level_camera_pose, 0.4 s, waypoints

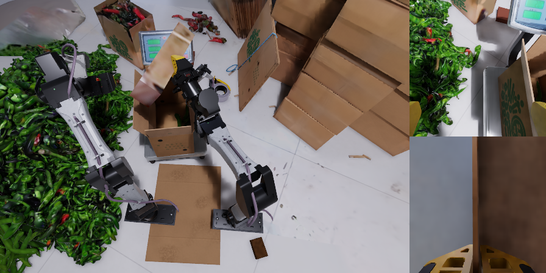R -86 495 522, -51 -44 74, -54 83 12, 3. L -371 602 513, 1 68 74, 98 -15 12, 94. Camera 1073, 2 89 46, 100 -2 0
R479624380449456574446583512003 L407651378501568574598485512094

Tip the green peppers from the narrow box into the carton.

R494626375434482573479598505000
